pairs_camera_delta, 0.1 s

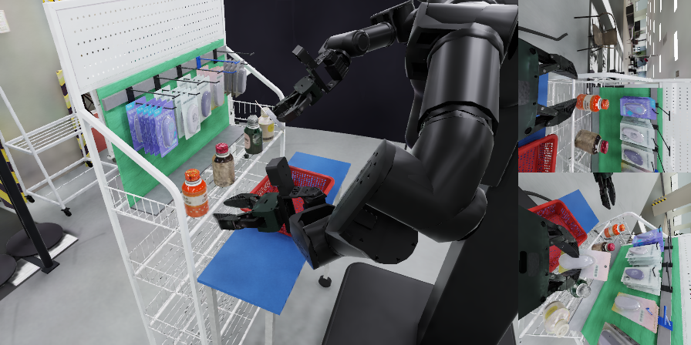R 55 -172 1099, -74 65 16, -27 -50 82, 33. L -94 90 841, -86 3 50, 43 -49 76, 50. Camera 618, 0 -84 -54

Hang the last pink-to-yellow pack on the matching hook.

R: position x=-5 y=-19 z=-8 rotation rx=+1.9 ry=+0.5 rz=+8.6 grip=-13 | L: position x=+0 y=+0 z=+0 grip=+1
